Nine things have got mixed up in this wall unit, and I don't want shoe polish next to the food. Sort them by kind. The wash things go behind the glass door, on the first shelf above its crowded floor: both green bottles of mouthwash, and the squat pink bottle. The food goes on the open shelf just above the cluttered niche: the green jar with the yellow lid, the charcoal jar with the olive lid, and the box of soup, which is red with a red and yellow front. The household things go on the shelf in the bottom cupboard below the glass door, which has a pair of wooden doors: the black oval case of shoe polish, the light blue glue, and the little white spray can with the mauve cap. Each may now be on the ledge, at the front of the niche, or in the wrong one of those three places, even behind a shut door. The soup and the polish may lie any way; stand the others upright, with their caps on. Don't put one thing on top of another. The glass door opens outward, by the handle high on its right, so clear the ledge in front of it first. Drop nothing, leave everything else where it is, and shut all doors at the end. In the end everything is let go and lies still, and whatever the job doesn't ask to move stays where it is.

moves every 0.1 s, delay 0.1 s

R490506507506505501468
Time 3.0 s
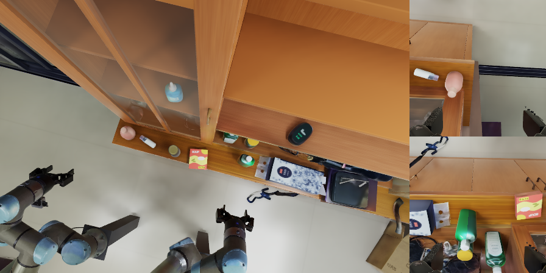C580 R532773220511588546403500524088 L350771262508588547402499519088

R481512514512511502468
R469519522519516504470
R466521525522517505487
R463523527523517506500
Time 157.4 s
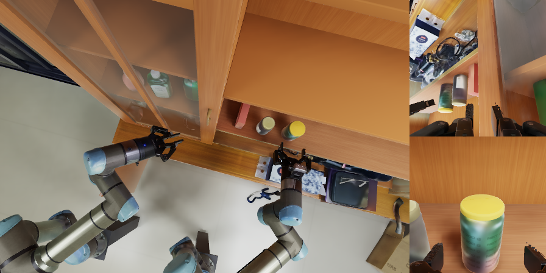C580 R592759286523543587597500474087 L473735287578554531463499593022

L450556490500511501500
L450556490500511501500
L450556491500511501500
L450556491500511500500
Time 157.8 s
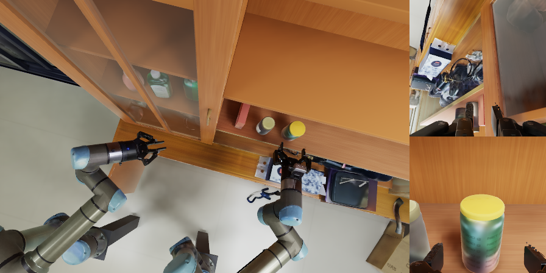C580 R592759286523543587597500474087 L454755283581555520477499597022

L450557491500511501500
L450557490500511501500
L450556490500510501500
L449557490500510500500
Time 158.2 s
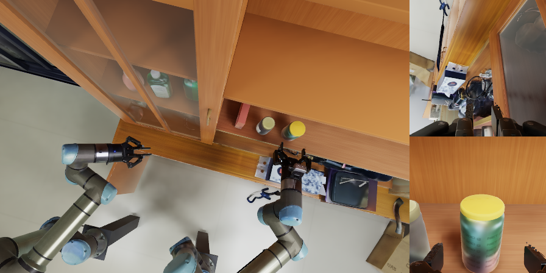C580 R592759286523543587597500474087 L438774279583556510489499599022

L449557491500511500500
L450558491500511501500
L450558491500511501500
L450558491500510500500
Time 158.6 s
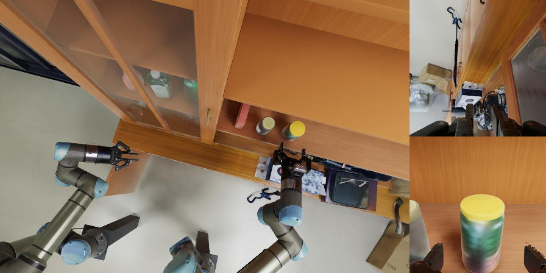C580 R592759286523543587597500474087 L418797275583556497505498600022

L450558491500511500500
L450558490499511500500
L450558490499511500500
L450558491499510499500
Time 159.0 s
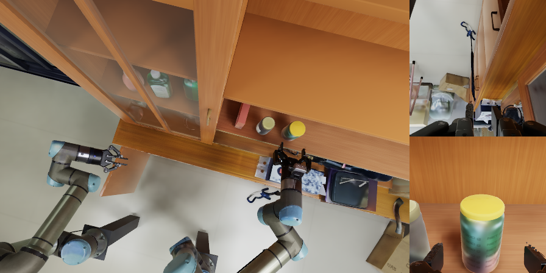C580 R592759286523543587597500474087 L399818271582556485519499598022

L450558491499510499500
L450558490499510500500
L450558490499510500500
L450558491500511500500
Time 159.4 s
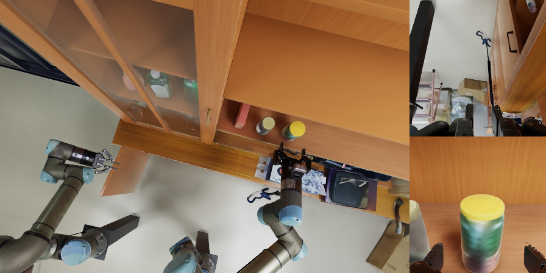C580 R592759286523543587597500474087 L381839267579555474531499595022

L450558491499511499500
L451559490499511499500
L451560490499510499500
L453561489499511500500
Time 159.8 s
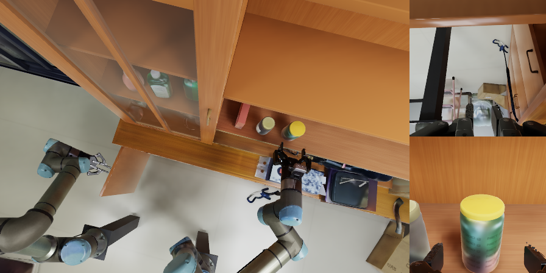C580 R592759286523543587597500474087 L363860263576554463544499590022

L454561489499511500500
L458563487499512500500
L460565486499511500500
L466568483499512500500
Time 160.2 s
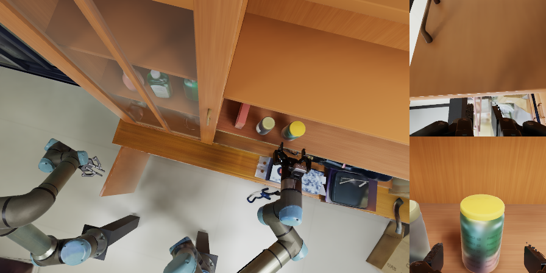C580 R592759286523543587597500474087 L349880259570554453555500583022

L470569481499513500500
L475570479500514499500
L477571479500513500500
L482566480500512500500
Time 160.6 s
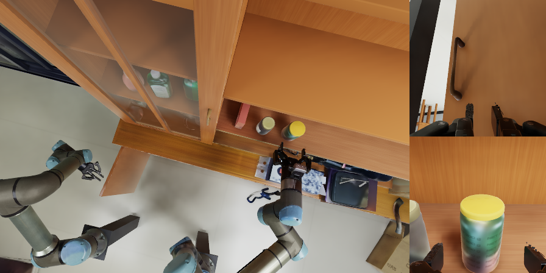C580 R592759286523543587597500474087 L338908251561553441570500572022

L485561481499511500500
L489547485500509499500
L492537489500507500500
L496519494500504500500
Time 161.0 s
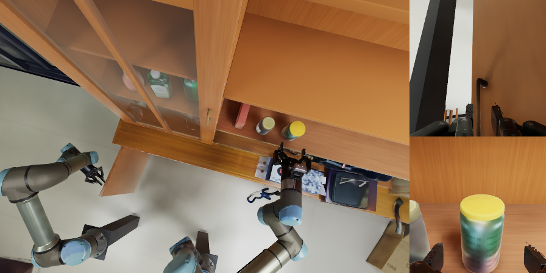C580 R592759286523543587597500474087 L334926246554553435577500564022

L498509497
hold
hold
hold
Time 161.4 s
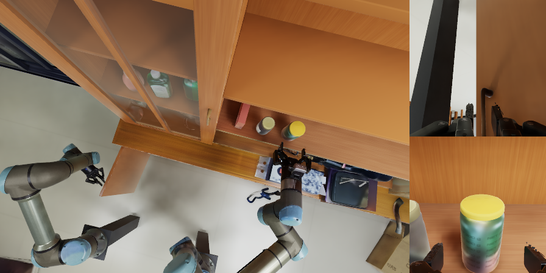C580 R592759286523543587597500474087 L333929244552553433579500562022

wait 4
L506500494500501500508
L511500487500501500508
L517499481500501500507
L517498481
L515498484500501500494
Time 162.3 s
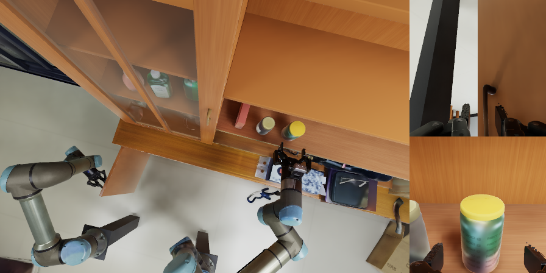C580 R592759286523543587597500474087 L337929239552553432579500561030

L512499487500501500494
L508499492500501500495
L507499493
L504499498
